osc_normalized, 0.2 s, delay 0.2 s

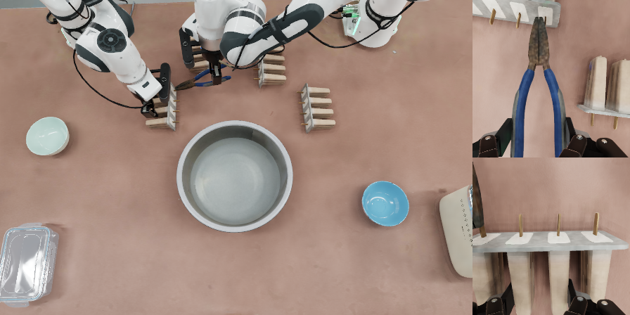R 291 -267 31, 1 5 -100, 100 0 1, 61. L 213 -57 98, 1 -8 -100, -99 -16 0, 65. Camera 830 29 1042, -32 -2 -95, 2 100 -3

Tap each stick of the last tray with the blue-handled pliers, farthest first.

[-0.002, 0.000, 0.006, 0.000, 0.000, 0.000, -0.65, 0.102, 0.067, -0.136, -0.145, -0.049, 0.154, -0.21]
